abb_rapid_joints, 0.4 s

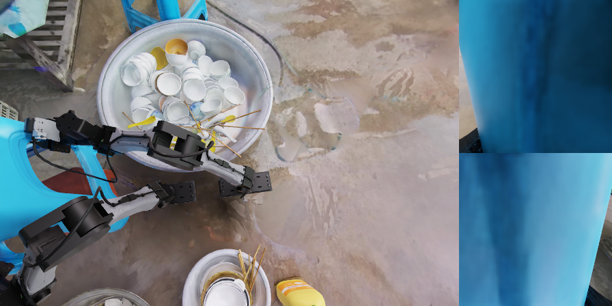R joints 70 134 101 28 -12 -10, 209 498 462, 16 98 -9, 98 -15 15, 44. L joints 125 116 73 30 70 19, -143 640 461, 58 81 -8, 80 -59 -12, 42. Camera -105 -18 1129, 27 -10 -96, -14 -99 6
T_ROB_R: MoveAbsJ [69.5,134.4,101.5,27.8,-11.5,-9.7], vmax, fine, tool0;
T_ROB_R: g_MoveTo 44.3;
T_ROB_L: MoveAbsJ [124.6,115.6,72.8,29.9,69.5,19.1], vmax, fine, tool0;
T_ROB_L: g_MoveTo 42.3;

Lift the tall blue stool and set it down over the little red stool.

T_ROB_R: MoveAbsJ [68.3,141.9,97.4,51.9,-16.6,-9.8], vmax, fine, tool0;
T_ROB_R: g_MoveTo 5.0;
T_ROB_L: MoveAbsJ [126.0,126.2,68.3,58.6,77.0,20.7], vmax, fine, tool0;
T_ROB_L: g_MoveTo 2.6;
